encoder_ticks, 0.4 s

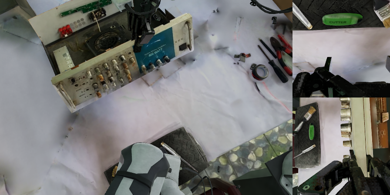R joints -2 32 30 -89 16 105 111, 542 -38 236, -37 38 -85, 92 2 -40, 19. L joints -29 -8 -28 -161 77 153 -134, 268 89 111, 58 4 -82, -7 100 0, 88. Camera 168 108 974, 28 -14 -95, -43 -90 0
2025,2411,2387,1038,2225,3241,3312,19,1719,1958,1731,213,2930,3783,520,88

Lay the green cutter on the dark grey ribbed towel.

2013,2356,2397,951,2249,3307,3283,0,1673,1798,1879,110,2662,3867,884,88
